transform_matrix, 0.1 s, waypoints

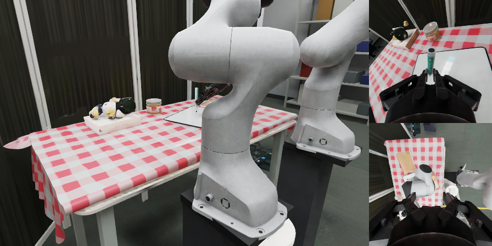R 340 -260 469, 4 -1 -100, -100 2 -4, 85. L 517 -155 86, 44 57 -69, 43 -81 -40, 14. Camera -323 641 378, 72 -60 -33, -64 -77 0
right matrix: -0.018 -0.999 0.043 0.340 -1.000 0.017 -0.010 -0.260 0.009 -0.043 -0.999 0.469; gripper: 0.085
left matrix: 0.787 0.428 0.444 0.517 0.120 -0.812 0.571 -0.155 0.605 -0.396 -0.690 0.086; gripper: 0.014

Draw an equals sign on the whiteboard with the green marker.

right matrix: -0.018 -0.999 0.043 0.341 -1.000 0.017 -0.010 -0.260 0.009 -0.043 -0.999 0.469
left matrix: 0.786 0.431 0.443 0.518 0.121 -0.810 0.573 -0.155 0.606 -0.397 -0.689 0.081; gripper: 0.001
